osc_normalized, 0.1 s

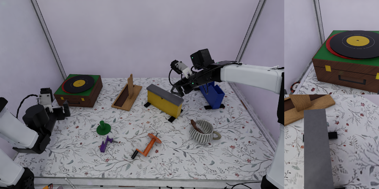R 446 -153 171, 50 47 -73, 70 -71 2, 81. L 367 427 141, 97 21 -11, 21 -97 -9, 95. Camera -166 -6 654, 76 3 -65, 3 -100 -2

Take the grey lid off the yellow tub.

[0.012, 0.019, 0.002, -0.002, 0.004, 0.007, -0.65, 0.000, 0.000, 0.000, 0.000, 0.000, 0.000, -1.00]
